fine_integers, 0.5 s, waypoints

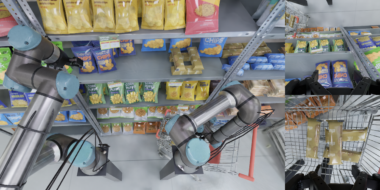R 258 -503 -556, -23 23 -95, -37 -92 -14, 76. L 366 331 309, 45 -2 -89, 2 100 -1, 88. Camera -160 -4 877, 53 -1 -85, -2 -100 1
25835,-50295,-55611,-28787,5203,3998,7648,36617,33078,30896,296,26692,-182,8758

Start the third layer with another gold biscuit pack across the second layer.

26608,-49195,-68637,-28615,4874,4160,7621,36619,33082,30898,295,26691,-180,8760
